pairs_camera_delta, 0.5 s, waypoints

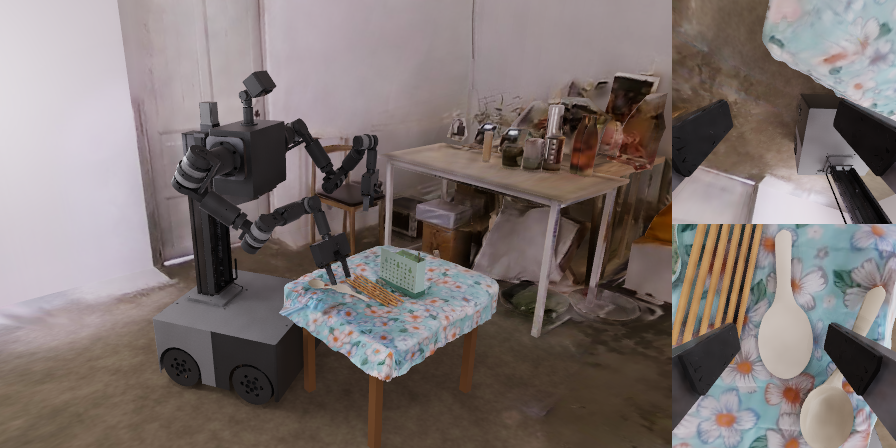R 17 205 1920, 32 94 7, -66 28 -70, 73. L 150 -86 2347, -5 94 34, -30 31 -90, 86. Camera 916, 0 -94 -34

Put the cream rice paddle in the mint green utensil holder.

R: position x=+1 y=+9 z=+1 rotation rx=-3.5 ry=-0.9 rz=+2.0 grip=+1
